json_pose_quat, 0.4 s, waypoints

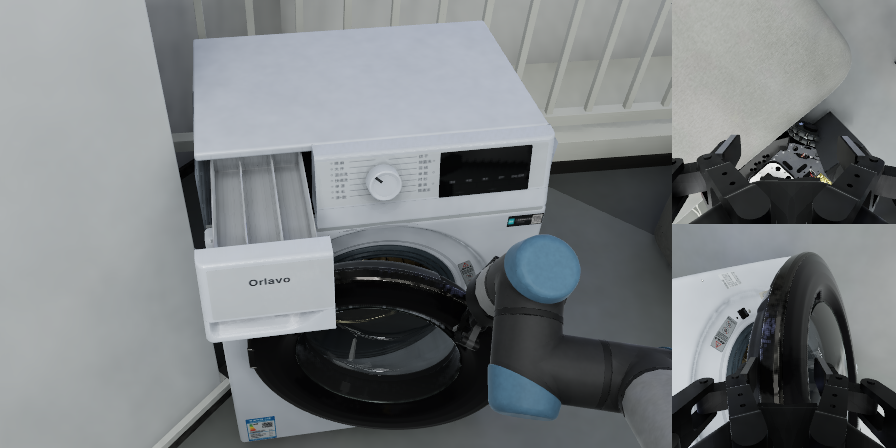R 395 -603 225, 36 -31 -88, -19 90 -39, 50. L 329 250 303, -3 1 -100, -65 -76 2, 85. Camera 172 8 1021, 44 -56 -70, -78 -62 1
{"right": {"position": [0.395, -0.603, 0.225], "rotation": [0.162, -0.127, 0.961, -0.183], "gripper": 0.050}, "left": {"position": [0.329, 0.250, 0.303], "rotation": [0.002, 0.937, -0.348, -0.018], "gripper": 0.085}}

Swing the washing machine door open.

{"right": {"position": [0.364, -0.510, 0.226], "rotation": [0.132, 0.010, 0.969, -0.207]}}
